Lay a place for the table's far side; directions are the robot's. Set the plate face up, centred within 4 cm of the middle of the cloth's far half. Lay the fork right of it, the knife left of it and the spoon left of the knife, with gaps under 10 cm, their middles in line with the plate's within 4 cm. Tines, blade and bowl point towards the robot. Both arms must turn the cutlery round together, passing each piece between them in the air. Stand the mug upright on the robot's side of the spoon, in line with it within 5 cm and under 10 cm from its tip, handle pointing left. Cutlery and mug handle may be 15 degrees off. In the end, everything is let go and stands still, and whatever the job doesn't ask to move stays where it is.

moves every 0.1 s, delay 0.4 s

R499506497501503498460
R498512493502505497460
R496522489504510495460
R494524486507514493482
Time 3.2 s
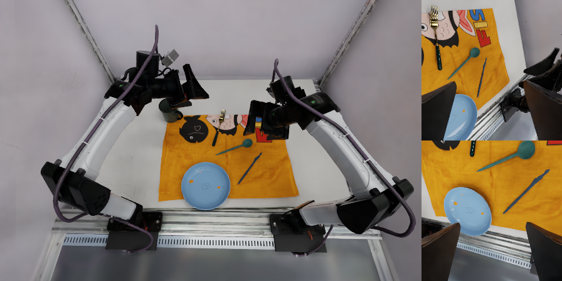C560 R534654350469587539594534501089 L484633373570551551567430477089

R494525487511518492487
R495527490512521492500
R496529492513524491500
R497529494513526491500
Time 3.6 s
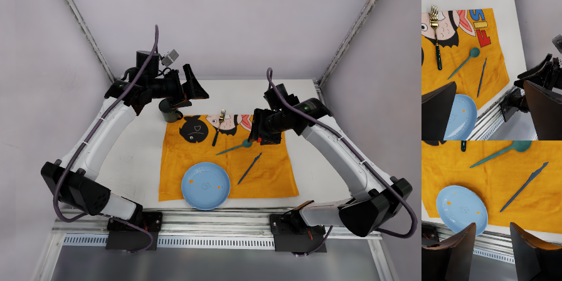C560 R533661346474589537596529497042 L484633373570551551567430478089

R497529494513527491500
R498530494513528490500
R499534494511528489500
R501537493511528488500
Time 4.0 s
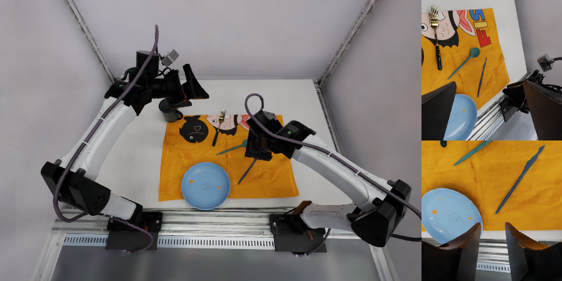C560 R531673338489589544597518487034 L484633373570551551567430478089

R504536493510527488500
R507531494510525489500
R509522497509521491500
R511518499508518491500
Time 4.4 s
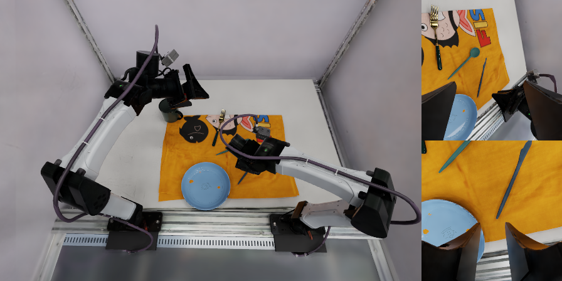C560 R527683333507586551595510469034 L484633373570551551567430478089

R512514499507515492500
R511510500506511492500
R510507500505509492500
R510505501505507493500
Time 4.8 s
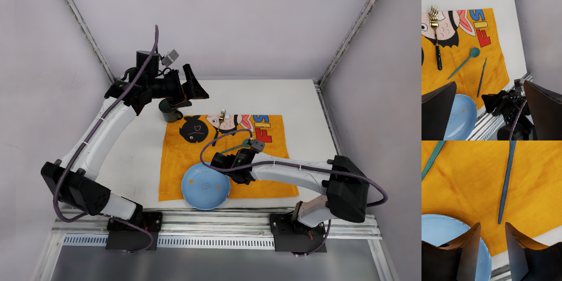C560 R525695329525582551587504451034 L484633373570551551567430478089

R509502502505505493500
R508500502505503494500
R508500503504502494500
R508499503504501494500
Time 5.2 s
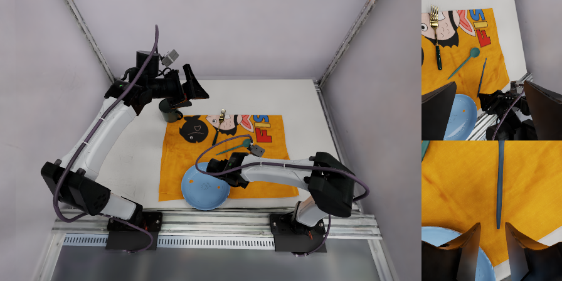C560 R526700329533580550581502442034 L484633373570551551567430478089

R508502502503501493500
R508503503503500494500
R508502503503500494500
R507500503503500495500
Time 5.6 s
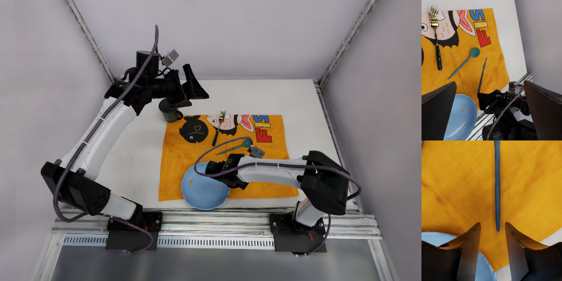C560 R526702328536579549579502439034 L484633373570551551567430478089

R508499502503500495500
R508499502503499495500
R508498502503499495500
R508498502503499494500
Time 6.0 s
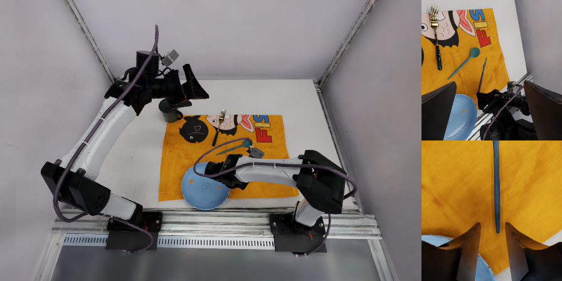C560 R526703328537579549579501438034 L484633373570551551567430478089

R508498502503500495500
R507498500502500495500
R506498499501500497500
R505499499
R503499499
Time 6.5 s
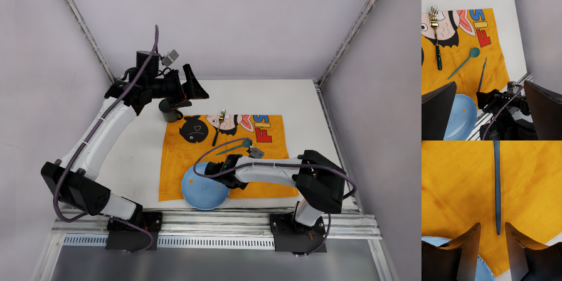C560 R526703329538578550579502438034 L484633373570551551567430478089

hold
hold
hold
hold
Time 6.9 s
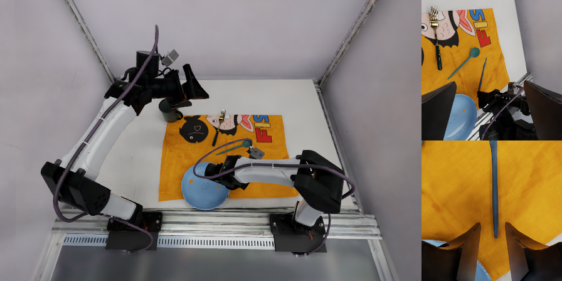C560 R528703329540575552579500438034 L484633373570551551567430478089

hold
R499507499 L500501499500501501500
R500514499 L500502499500502501500
R499520499 L500503499501503502500
R496524500500499502500 L501503499502504502500
R493519502 L502504498502505503465
R491512502501499503500 L502504498502505503465
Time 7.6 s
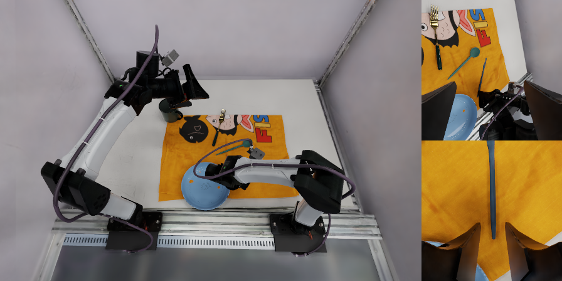C560 R529704329541575551579499438034 L484633373570551551568430478089

R490505503501499503500 L502505498502506503475
R491505502500499503500 L502505498502507503500
R491504502500499503500 L502505497502508503500
R491505502500499503500 L503505496503509503500
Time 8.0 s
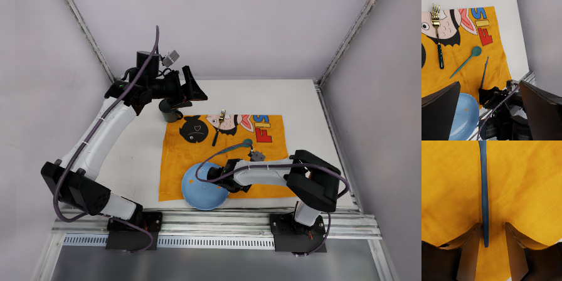C560 R531709328543575551579497438033 L484634372569552550569431476067

R492504502 L504503496503509503500
R493504501 L504502495504510503500
R493504501 L504503495503510503500
R494504500 L504502495504510503500
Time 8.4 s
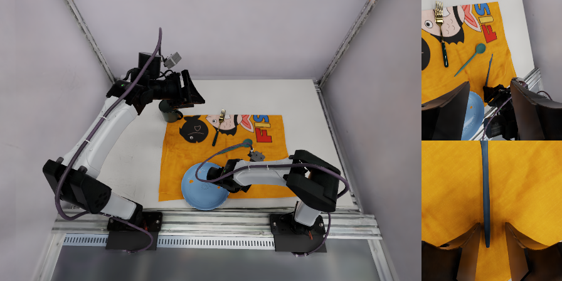C560 R530709328542575551579498439033 L484637372569554548570434474054

R494504500499500502467 L504501495504510503500
R495503499499500502467 L505500495505511503500
R496503498498500502480 L506500494505511503500
R496503498498501502495 L506500494505511503500
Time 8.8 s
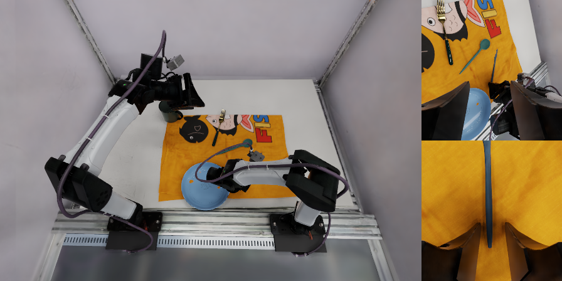C560 R530709329542574552579499439033 L483640371569557545571437469054

R495503498498501502495 L507499494505512502500
R496503498498501502495 L507498494505512502500
R496489498498501502495 L507499494506512502500
R495474498498501503495 L507499493506512502500
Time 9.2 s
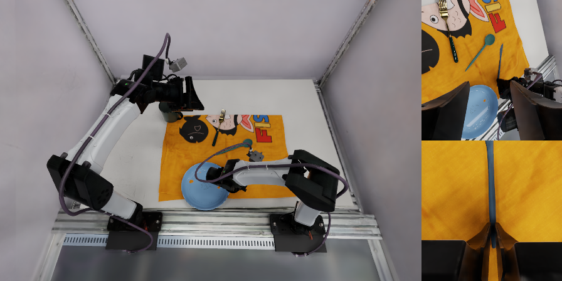C560 R529709329541574553580499439007 L483643370569559542572441464054

R495467498498501503495 L508499493506512502500
R499462498 L507501493505512501500
R503459497499497500495 L507502493505512502500
R507457496499494499495 L507503493505512502500
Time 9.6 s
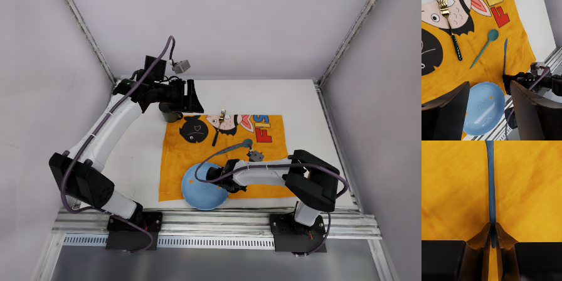C560 R529709329541574553580499439007 L483645370569561538572445457054

R506459497499486498495 L507505492505511502500
R505462499499479498495 L507505492504511502500
R504465501499473497495 L507507492504511501500
R504469503500471497495 L506508491504512501500
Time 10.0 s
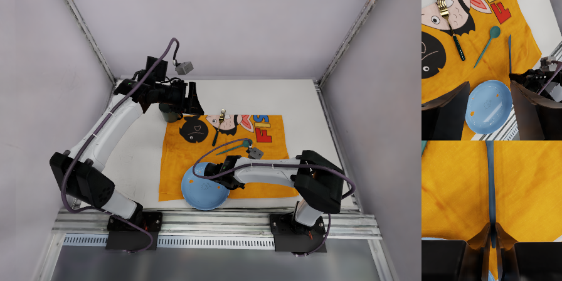C560 R526702330538576553580502440007 L483646369570561536570450450054

R504474506501469496495 L506510491503512502500
R502477508501469496495 L507508491504512501500
R499478511501469497495 L507508491504512501500
R497480513501469498495 L507510490504512501500
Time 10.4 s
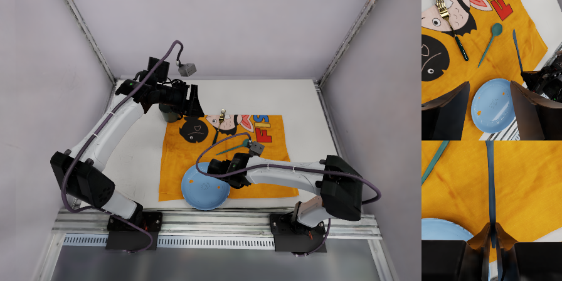C560 R526693329527577558589503455007 L484647368570562535568454443054

R495482514501469499495 L507509491504512501500
R493483514501468499495 L507508492505512500500
R490485515501468500495 L508506492505512500500
R488486516500467500495 L507507492505512500500
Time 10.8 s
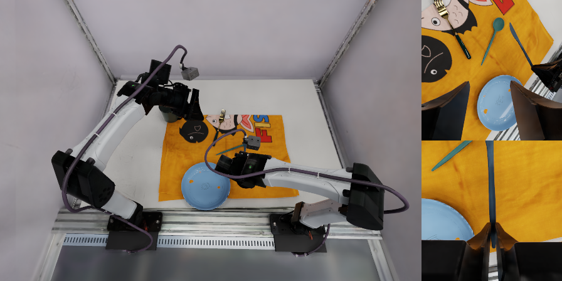C560 R525687331509576564599500486007 L484650367571563531565459436054

R487488516501467501495 L508505493506512499500
R485488516501466502495 L508505493506512499500
R484489515501466503495 L508505493507512499500
R483488516502466504495 L509503494508512498500
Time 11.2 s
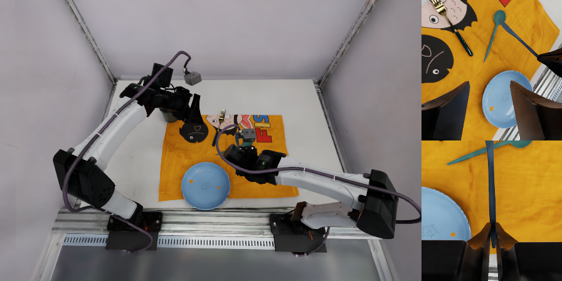C560 R524684335495577564599498510007 L484653365571564528562462431054

R483489516502466504495 L509503494508512498500
R482489516502465505495 L509501494508512497500
R481490516502465505495 L509500494509512497500
R479489517503465505495 L509499494509512496500
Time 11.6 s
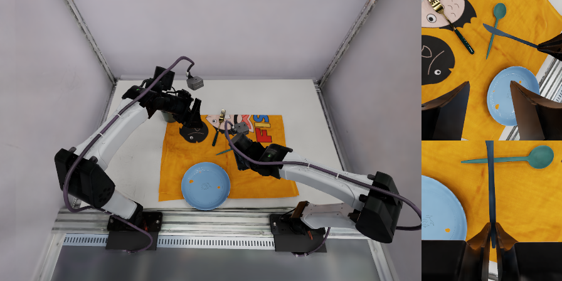C560 R522684341477579557591498540007 L484657364571566525557466425054

R476485518504465506495 L509499494509512496500
R475480520505465508495 L509496494509512496500
R475480521505465508495 L509495494510512495500
R477481520504465508495 L510495493510512495500
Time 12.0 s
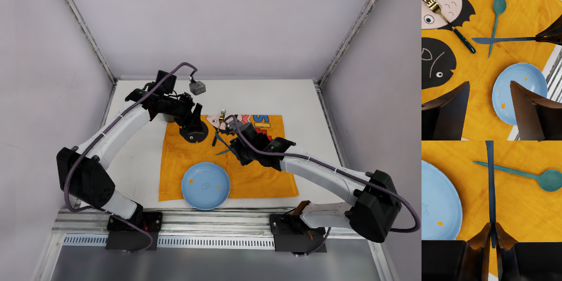C560 R520686344463581545577499564007 L484661363572566522553470420054

R478484518504465508495 L509497492509512495500
R480486515503465507495 L509495492510512495500
R484489510502468507495 L509493493510512494500
R486490507502470506495 L509493493510512494500
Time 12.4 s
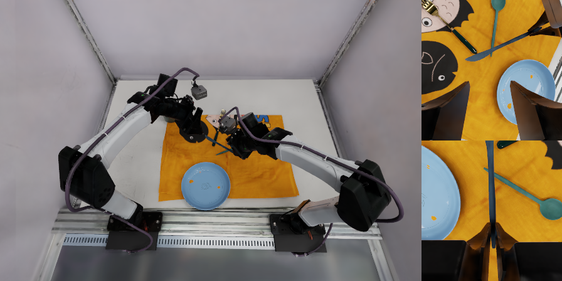C560 R516686349452581533558501581007 L484663362573566521548473416054

R489490502501476506495 L511500491513517493500
R492489499501481506495 L512507489516522491500
R493487498501486506495 L513514487518526489500
R495487499501489506495 L514515489520528487500
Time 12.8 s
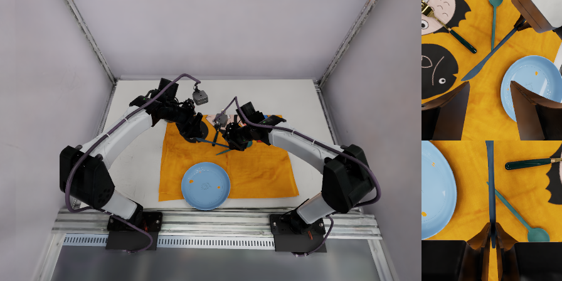C560 R512687355443580519533501594007 L485667361574565518542477412054

R494487500501490506495 L515514492520527485500
R495487501500491506495 L515513495518525484500
R495487501500493506495 L514508498514520487500
R495486501500493506495 L512509500509514490500
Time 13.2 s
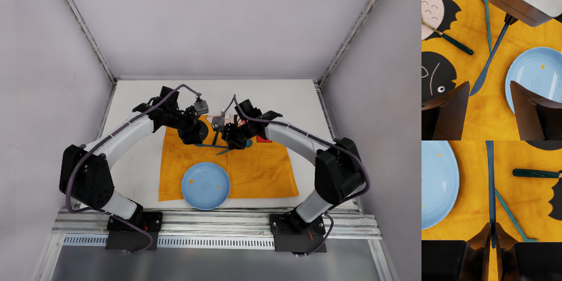C560 R511689355440580508516502599007 L486675357579561510524484404054

R495486500500493506495 L510508501506509492500
R495486500500494506495 L508507499504506493500
R495487501500493506495 L507508498502504494500
R495487500500493506495 L507506498501504495500
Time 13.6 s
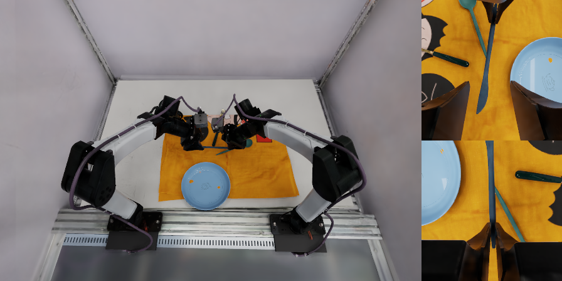C560 R511690355440580505510502599007 L489681356585553502505495400054

R495487501500494506495 L507503498501504495500
R495486500500496506495 L507504498500504496500
R495484500500497507495 L507505496500504496500
R495484501500498507495 L506504496499503496500
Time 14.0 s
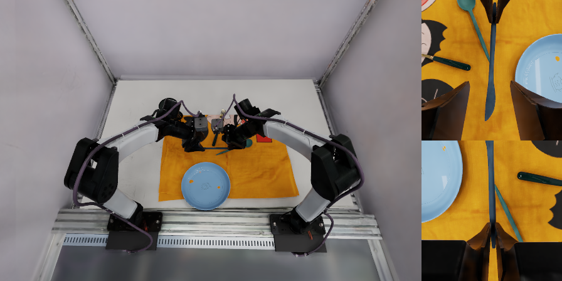C560 R511691355440580502506502600006 L489684356586552502504498400054

R495484501500498507495 L506505496499503496500
R496485501500498506495 L506505496499503496500
R496487500500499504495 L506504496499503496500
R497491499 L506502495499503496500
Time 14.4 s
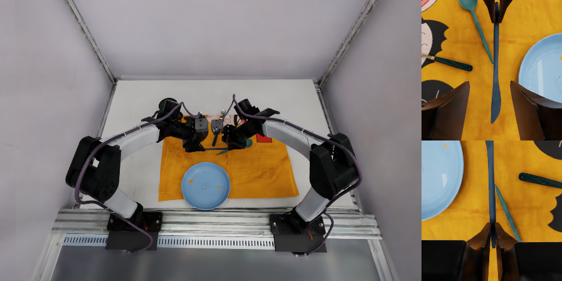C560 R511691355439579500503502600006 L490686357586551503503499400054

R499495498 L506500495499503496500
R500496499 L506498495498503496500
R500497500 L505498495498503497500
R500497500 L505498494498503497500
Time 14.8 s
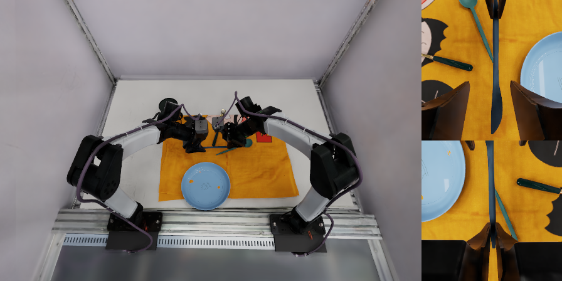C560 R510688356436577499501503600006 L490688357586551503503500400054

R500498500 L505499495498503497500
L504499496498502498500
L503500497
L501499498
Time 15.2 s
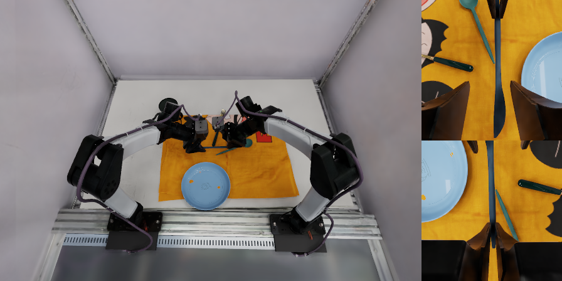C560 R510688355435576498501503600006 L490688357587550503503501400054

L500499499
R501502501
R501502501
R501502501
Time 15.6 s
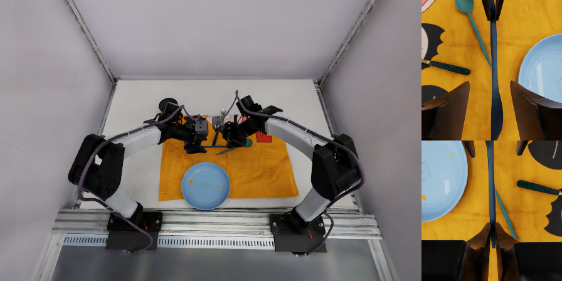C560 R510687355435576499501502600006 L491688356588548500501499400054

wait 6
L500500500500500500460
L500500500500500500460
L500500500500500500460
L500500501500500500483
R500501497 L500499502501500500491
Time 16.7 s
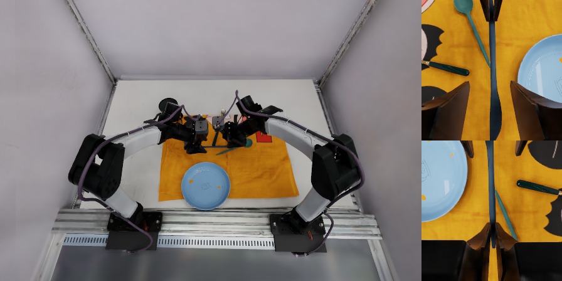C560 R510687355435576499501502600006 L491688356588548500501499400042

R500501497 L500499502501500500492
R500501497 L500499502501500500492
R500501497 L500499502501500500492
R500501498
